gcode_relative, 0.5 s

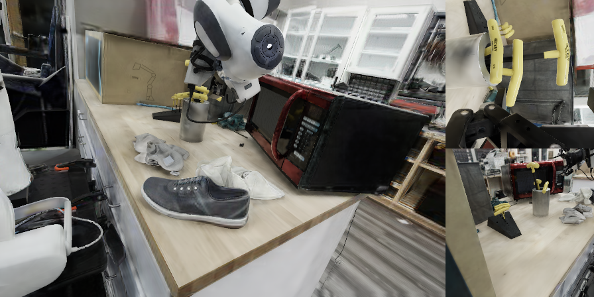R 543 -65 262, 33 91 -25, 24 17 95, 88. Camera 129 -654 313, 61 70 -38, 79 -59 19

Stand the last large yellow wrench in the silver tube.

G91 G1 X-0.1 Y0.4 Z-0.2 A0.2 B-0.1 C-0.1 S87.6
